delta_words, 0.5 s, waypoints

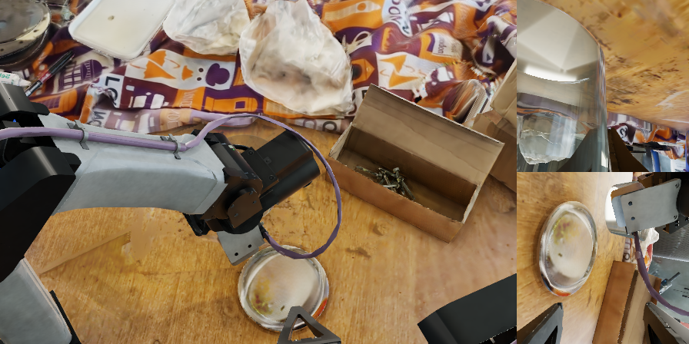R 47 671 198, -13 42 90, -6 -91 41, 54. L -69 695 412, -25 76 60, -85 12 -52, 6. Camera 760, 0 85 53, 100 0 0

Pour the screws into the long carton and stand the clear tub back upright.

R right 0 tipaway 0 open 1 L left 1 up 22 near 1 tipaway 3 tipright 4 open 83
